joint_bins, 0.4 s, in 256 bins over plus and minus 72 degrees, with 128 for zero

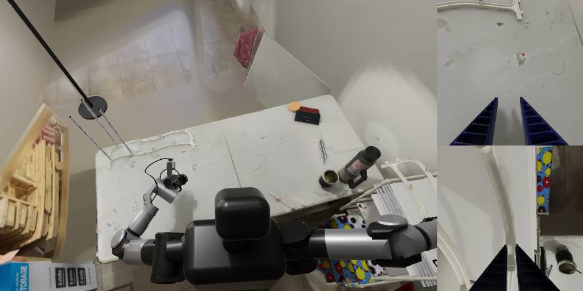R joints -61 -122 111 -37 -154 68 10, 54 -807 389, 4 -28 -96, -1 96 -28, 13. L joints -14 49 -18 -116 34 66 48, 428 244 141, 58 -14 -80, 0 -98 17, 34. Camera -90 33 1447, 47 -1 -88, -6 -100 -2

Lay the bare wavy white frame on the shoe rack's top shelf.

136 137 143 134 103 124 119 0 128 128 128 128 128 128 128 85
